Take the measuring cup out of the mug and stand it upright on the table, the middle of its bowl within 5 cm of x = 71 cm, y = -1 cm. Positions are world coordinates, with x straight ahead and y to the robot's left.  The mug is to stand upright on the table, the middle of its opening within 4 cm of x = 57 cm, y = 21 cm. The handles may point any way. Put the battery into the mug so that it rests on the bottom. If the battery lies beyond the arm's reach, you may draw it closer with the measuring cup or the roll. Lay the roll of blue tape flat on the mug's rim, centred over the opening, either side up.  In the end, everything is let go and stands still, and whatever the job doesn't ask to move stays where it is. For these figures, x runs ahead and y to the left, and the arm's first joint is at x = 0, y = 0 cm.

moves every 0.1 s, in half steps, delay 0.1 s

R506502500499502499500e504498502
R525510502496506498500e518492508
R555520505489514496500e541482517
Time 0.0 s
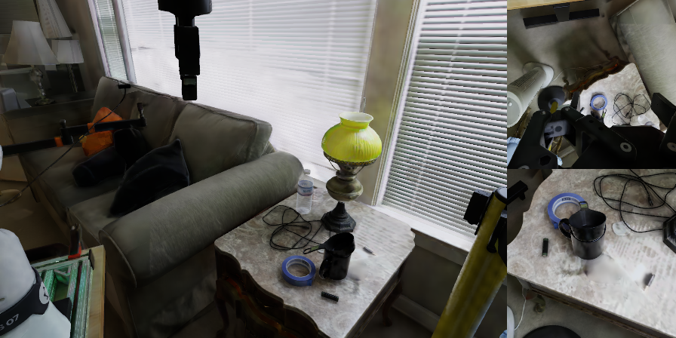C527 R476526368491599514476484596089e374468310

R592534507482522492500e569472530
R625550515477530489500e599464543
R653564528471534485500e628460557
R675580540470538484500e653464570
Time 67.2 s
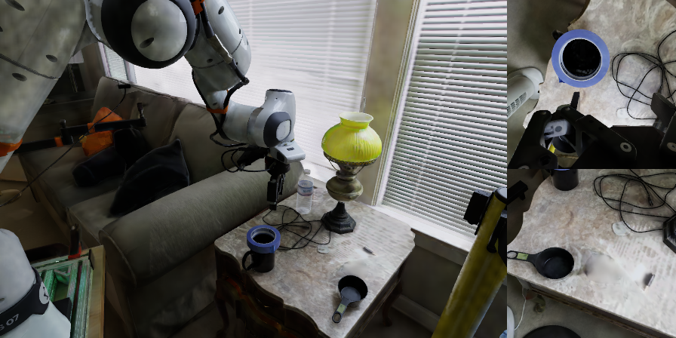C527 R521625437501600500527500596088e461495358

hold
R501504501
R503504503
R504504504
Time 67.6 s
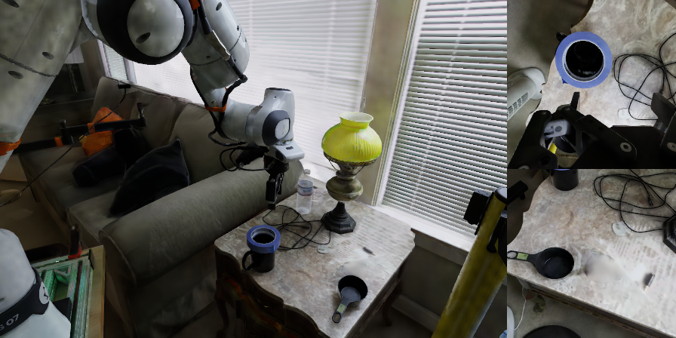C527 R520624437501600499527500596088e460494357

R504502504
R504502504
R504502504
R504502504
R504502504
R504502504
R504502504
R504502504
R504502504
R504502504
R503504503
R503504503
R501504501
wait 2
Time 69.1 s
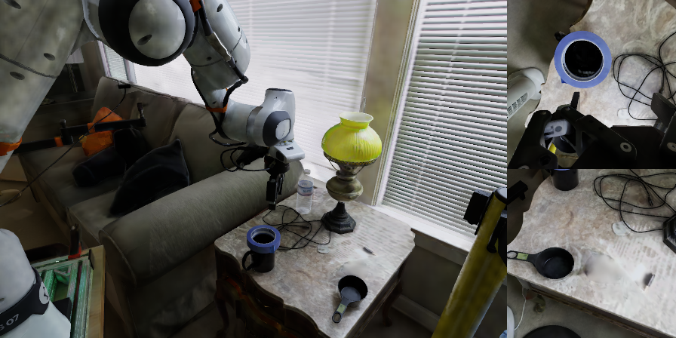C527 R520625437500600500527500596088e460494357

done
